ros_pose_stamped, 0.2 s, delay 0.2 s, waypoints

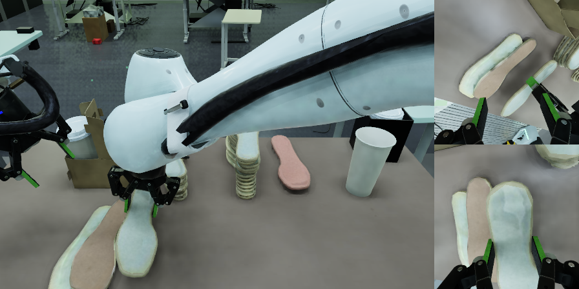R 399 175 72, 1 21 -98, -5 -98 -21, 55. L 387 322 191, 11 -32 -94, 70 -65 30, 75. Camera -81 16 562, 83 0 -56, -1 -100 0
right_pose: {position: {x: 0.3990, y: 0.1745, z: 0.0716}, orientation: {x: -0.994, y: 0.024, z: -0.003, w: 0.106}}
right_gripper: {position: 0.0550}
left_pose: {position: {x: 0.3865, y: 0.3225, z: 0.1909}, orientation: {x: 0.908, y: 0.383, z: -0.010, w: 0.171}}
left_gripper: {position: 0.0752}

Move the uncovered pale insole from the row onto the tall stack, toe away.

right_pose: {position: {x: 0.4387, y: 0.1242, z: 0.1316}, orientation: {x: -0.948, y: -0.308, z: -0.026, w: 0.078}}
right_gripper: {position: 0.0151}
left_pose: {position: {x: 0.3872, y: 0.3226, z: 0.1911}, orientation: {x: 0.908, y: 0.382, z: -0.010, w: 0.170}}
left_gripper: {position: 0.0755}
